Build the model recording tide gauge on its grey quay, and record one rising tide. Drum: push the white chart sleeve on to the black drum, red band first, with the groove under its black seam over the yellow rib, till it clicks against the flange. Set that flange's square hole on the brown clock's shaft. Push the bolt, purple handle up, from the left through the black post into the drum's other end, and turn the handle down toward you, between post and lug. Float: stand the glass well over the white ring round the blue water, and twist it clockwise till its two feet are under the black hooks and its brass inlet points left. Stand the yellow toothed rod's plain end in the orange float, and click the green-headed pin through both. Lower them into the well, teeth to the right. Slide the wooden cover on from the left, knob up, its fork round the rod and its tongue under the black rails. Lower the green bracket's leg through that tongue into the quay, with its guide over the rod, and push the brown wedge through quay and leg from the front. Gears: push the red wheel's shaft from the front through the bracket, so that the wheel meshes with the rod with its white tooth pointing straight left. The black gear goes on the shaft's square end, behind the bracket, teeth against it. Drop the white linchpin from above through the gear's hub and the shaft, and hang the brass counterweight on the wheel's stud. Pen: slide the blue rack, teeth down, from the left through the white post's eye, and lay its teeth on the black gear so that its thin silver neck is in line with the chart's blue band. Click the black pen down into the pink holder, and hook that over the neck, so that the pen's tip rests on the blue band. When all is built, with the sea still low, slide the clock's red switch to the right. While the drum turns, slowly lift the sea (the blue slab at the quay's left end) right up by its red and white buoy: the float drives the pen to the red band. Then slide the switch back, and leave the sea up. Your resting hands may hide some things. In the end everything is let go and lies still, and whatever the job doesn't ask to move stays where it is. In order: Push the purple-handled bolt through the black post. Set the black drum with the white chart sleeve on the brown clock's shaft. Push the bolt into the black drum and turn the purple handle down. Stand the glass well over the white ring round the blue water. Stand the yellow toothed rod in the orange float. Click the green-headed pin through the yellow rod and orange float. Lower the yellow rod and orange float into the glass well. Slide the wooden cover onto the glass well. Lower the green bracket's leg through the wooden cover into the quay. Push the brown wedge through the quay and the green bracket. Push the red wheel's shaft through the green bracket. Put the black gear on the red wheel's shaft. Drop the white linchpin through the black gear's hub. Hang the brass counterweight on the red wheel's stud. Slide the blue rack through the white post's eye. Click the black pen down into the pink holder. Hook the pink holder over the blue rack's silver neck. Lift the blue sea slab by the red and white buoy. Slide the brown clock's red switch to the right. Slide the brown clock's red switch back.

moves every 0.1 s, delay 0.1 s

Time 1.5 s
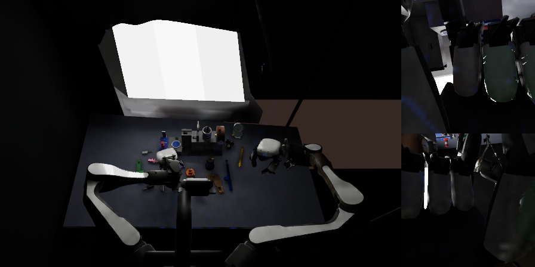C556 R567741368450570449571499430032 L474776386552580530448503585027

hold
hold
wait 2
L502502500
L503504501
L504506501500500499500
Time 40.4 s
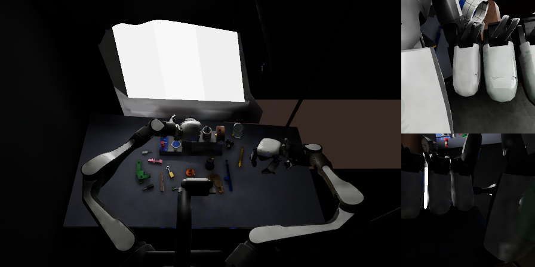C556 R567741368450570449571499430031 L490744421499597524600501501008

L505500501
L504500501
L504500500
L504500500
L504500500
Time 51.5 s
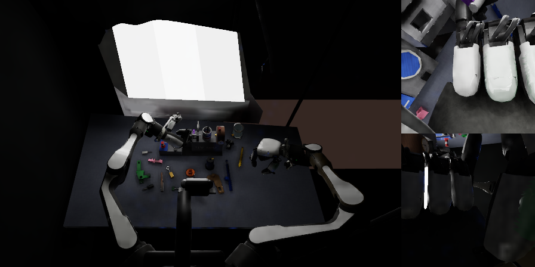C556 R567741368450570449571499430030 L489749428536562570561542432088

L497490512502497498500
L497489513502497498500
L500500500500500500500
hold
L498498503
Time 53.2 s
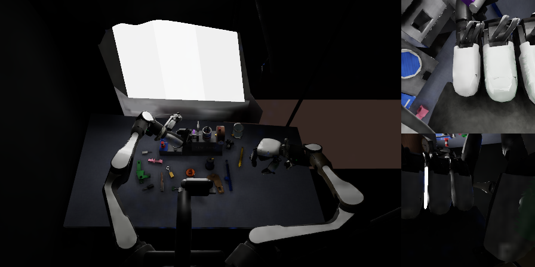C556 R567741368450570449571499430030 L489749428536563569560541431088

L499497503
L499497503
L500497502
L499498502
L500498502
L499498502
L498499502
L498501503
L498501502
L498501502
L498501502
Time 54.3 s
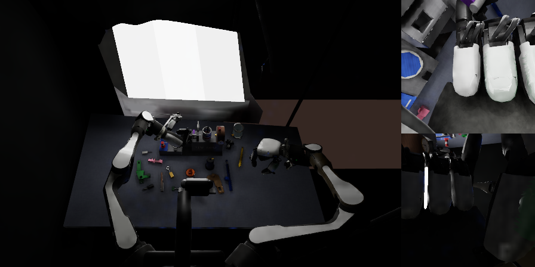C556 R567741368450570449571499430030 L489749428537563569559541431089

L498501502
L498501502
L498501502
L498501502
L498500502
L496501501499499501500
L494501501
L493500500
L493500499
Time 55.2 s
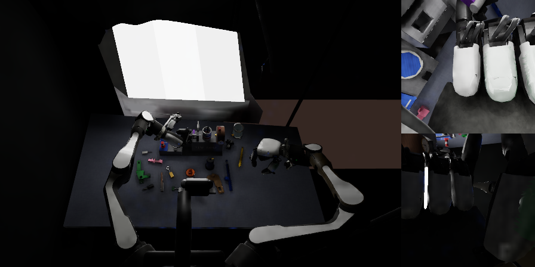C556 R567741368450570449571499430030 L489749428537563569559541431089

L493500499
L493500500
L493501500
L494501500
L494500500
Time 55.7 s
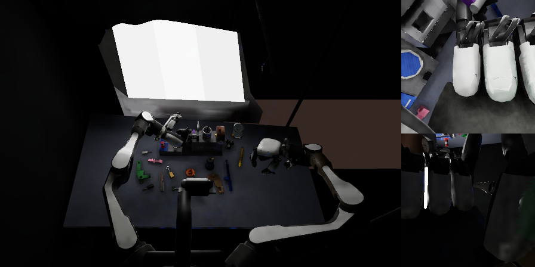C556 R567741368450570449571499430030 L489749428536563569560541431089

L494500500
L495500500
L495500500
L494500499
L493500498
L493500498
L494500498
L494500498
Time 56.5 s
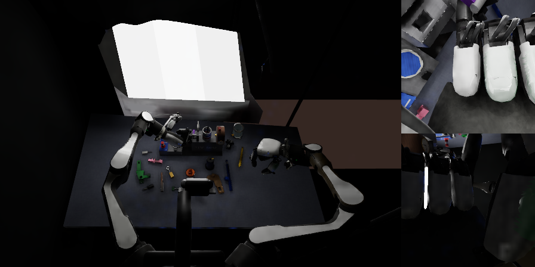C556 R567741368450570449571499430030 L489749428536563569560541432090

L494500498
L494500498
L494500498
L494500498
L494500498
L496502497
L498504496
L499506494
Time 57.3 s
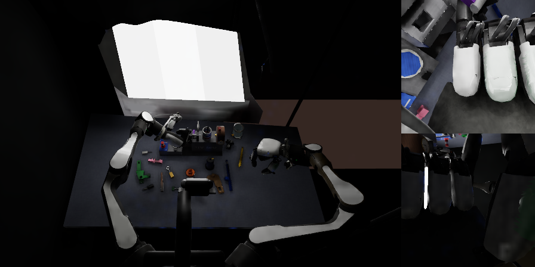C556 R567741368450570449571499430030 L489749428536562570560541432090

L501507494
L500506494
L500506494
L501506495
L501506495
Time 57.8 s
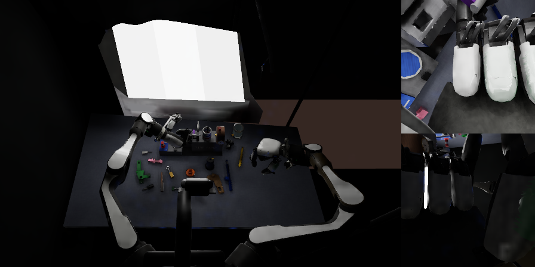C556 R567741368450570449571499430030 L488749428535562570561541433090

L501506494
L501506494
L501506495
L501505496
L500505496
L502505495
L503506494
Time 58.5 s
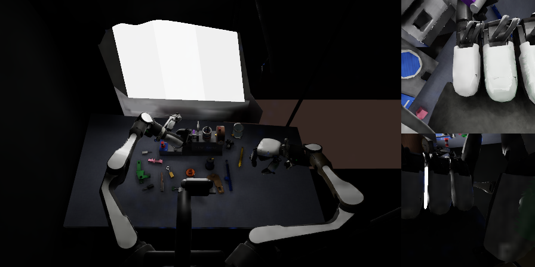C556 R567741368450570449571499430030 L488749428535562570562541433090

L503504495
L505504497
L507503498
L508503497
L508503497
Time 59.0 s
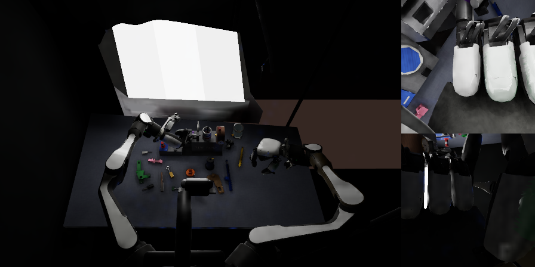C556 R567741368450570449571499430030 L487749428535562570561541433090

L508503497
L507503498
L505502498
L504501499
L502500499
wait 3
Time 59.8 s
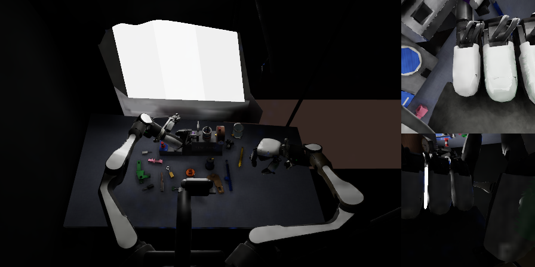C556 R567741368450570449571499430030 L487750427535562570561542433090

hold
L500501498
L501501496501500499500
L499502493
L496502492
L492501491
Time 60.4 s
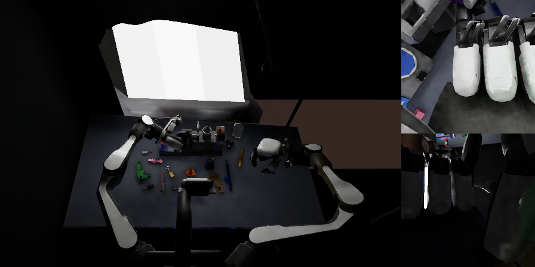C556 R567741368450570449571499430030 L489750425536561570561541432090

L489499491
L486495493
L485491495
L487488501
L490485506500500500500
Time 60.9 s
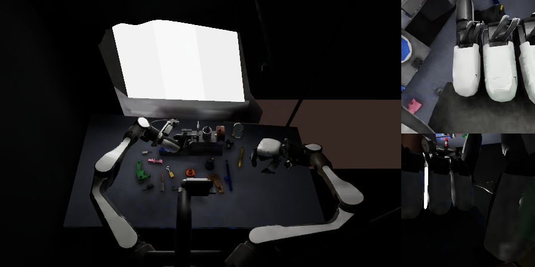C556 R567741368450570449571499430030 L485749422536562570561541432090

L496485511
L500487515
L506493512
L511497507
L509499503
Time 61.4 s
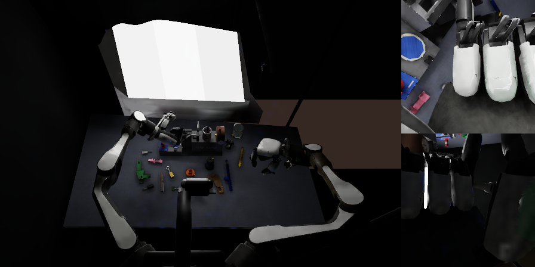C556 R567741368450570449571499430030 L482744427535562570562542433090

L505499502
L504499501
L503500500
L503500500
L503500501
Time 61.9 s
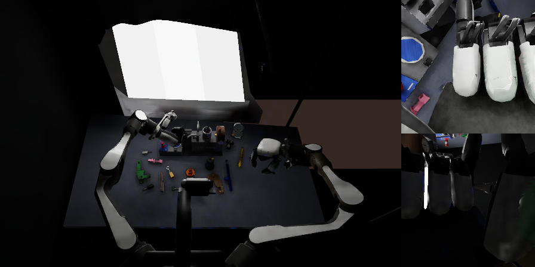C556 R567741368450570449571499430030 L483744427535562570561541432090

L503499501
L502500500
L502500501
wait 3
L502500501
L504500502
L506500501
L508500497
L509500496
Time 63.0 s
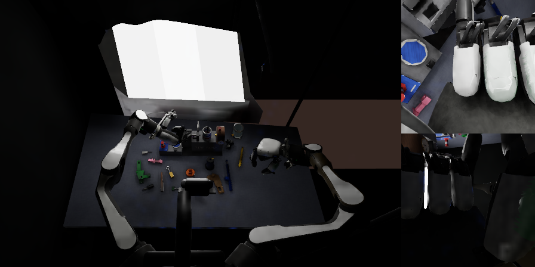C556 R567741368450570449571499430030 L483744429534562571562542434090

L510499496
L511499496
L512499496
L512500496
L513499496
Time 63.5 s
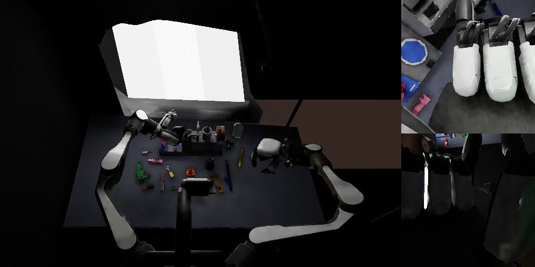C556 R567741368450570449571499430030 L483744429533562571562542434090

L513499496
L513499496500503498500
L513499496500503498500
L512499496
L500500500500500500500
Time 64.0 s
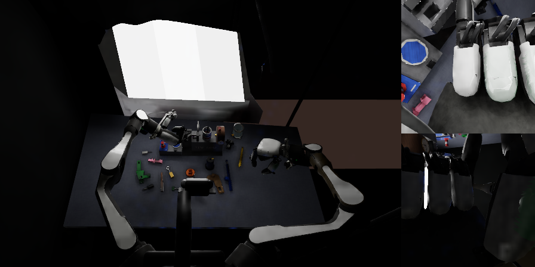C556 R567741368450570449571499430030 L483744429533562571562543434090

hold
L501499499
L499500497
L497500496
L497500496
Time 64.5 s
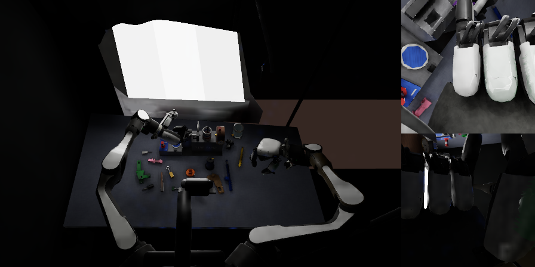C556 R567741368450570449571499430030 L484744430532561572563543435090

L493501495498503499500
L489502494496505499500
L491502496496503500500
L493503498
L493501496
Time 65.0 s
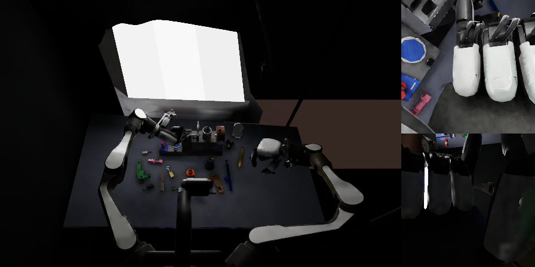C556 R567741368450570449571499430030 L483744428537563569560540431090

L491501495
L492501494
L493501494
L495501495
L494500498
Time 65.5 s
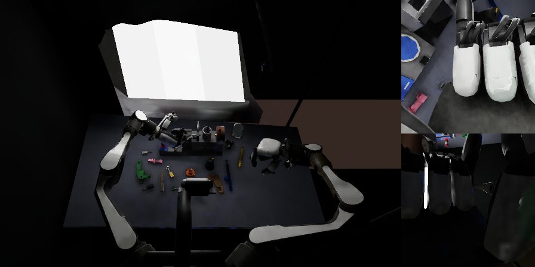C556 R567741368450570449571499430030 L484744425538563568559540430090

L494501500
L494501501
L495500501
L495500501
L495500501
L496500500
L497500500
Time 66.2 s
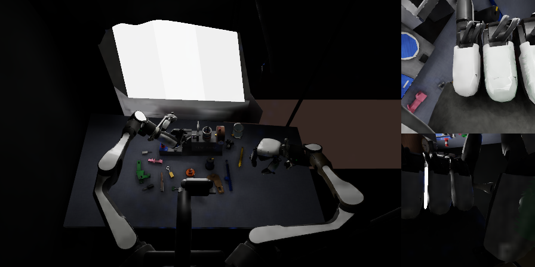C556 R567741368450570449571499430030 L483744425537563568559540430090

hold
hold
hold
L492500491500499499500
L484500483501499498500
L477514474499497490460
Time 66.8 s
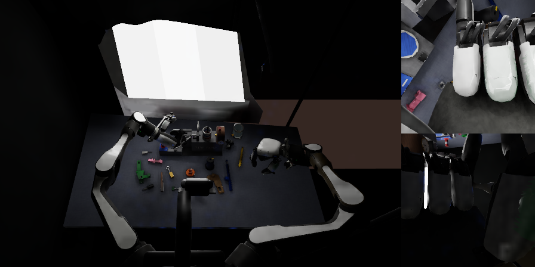C556 R567741368450570449571499430030 L482744423538562568560540431090

L474528472497493484460
L474541460492489483460
L477543448490488482460
L478540438486483483472
L476539435482478485486
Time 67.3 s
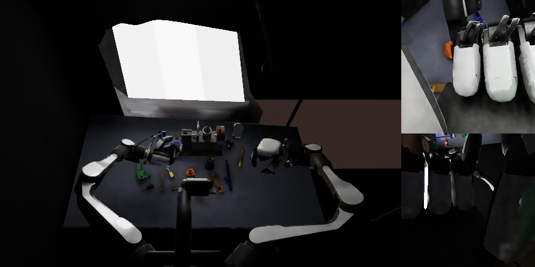C556 R567741368450570449571499430030 L474754406547551572579512440034

L474537431478474491500
L473537429475471495500
L476531428475471500500
L480528426473471504500
L488520433475477505500
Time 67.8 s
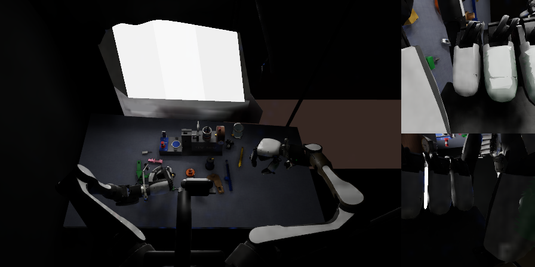C556 R567741368450570449571499430030 L462769377518570569598488487026

L495513441478482504500
L501511460485489502500
L504512475490493501500
L503509488495496501500
L502504495
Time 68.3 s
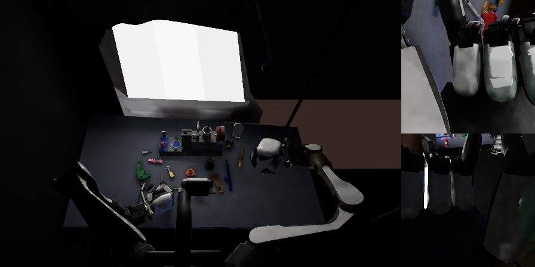C556 R567741368450570449571499430030 L458775358498586551599495514026

L503501497
L502500499
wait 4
L500506503500501499500
L500510507
L499510508
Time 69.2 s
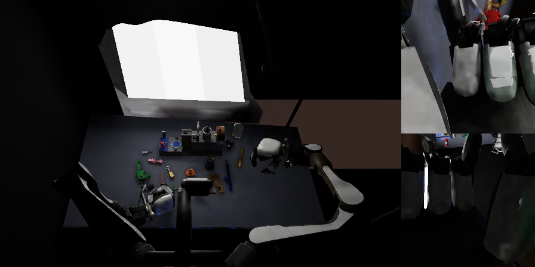C556 R567741368450570449571499430030 L459777357498587549599494514026

L500508507
L500508505
L500507504
L500507505500500500493
L500507505500501499493
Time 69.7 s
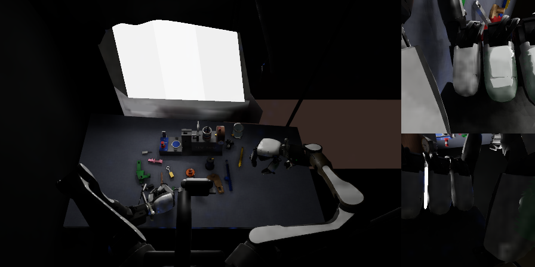C556 R567741368450570449571499430030 L459781359498587549599494514025

L500504504501501500495
L499503502501500500490
L498505500500499500491
L498504500500499500485
L499503500500500500489
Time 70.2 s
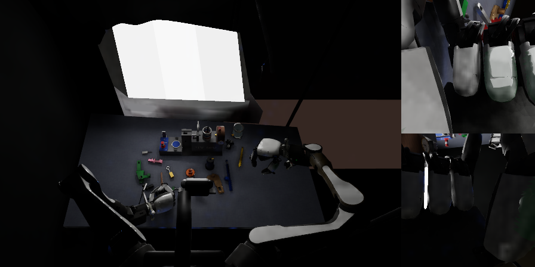C556 R567741368450570449571499430030 L459782360499586551599493513012

L499502500499500500494
L498502500499500501494
L498502500499500501494
L499502500
L499502500
L499502500
L499502500
L499502500
L499502500
hold
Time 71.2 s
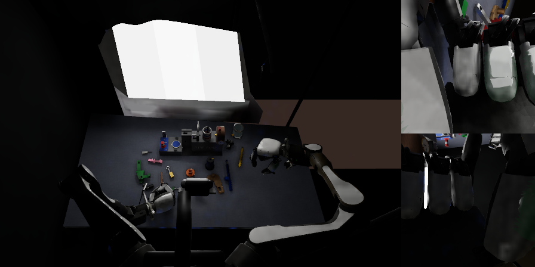C556 R567741368450570449571499430030 L459782361500586551599493513010

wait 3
L498487502
L497472505500501499494
L499458519503509495494
L500446537509517491494
L507438548511523489494
L515436549509527488494
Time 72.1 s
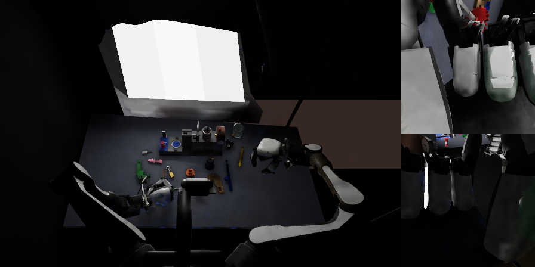C556 R567741368450570449571499430030 L461772365515589544599484498010

L523437542507529492494
L527440536506529495494
L529438532507526499494
L531436529508524502494
L532435519510520503494
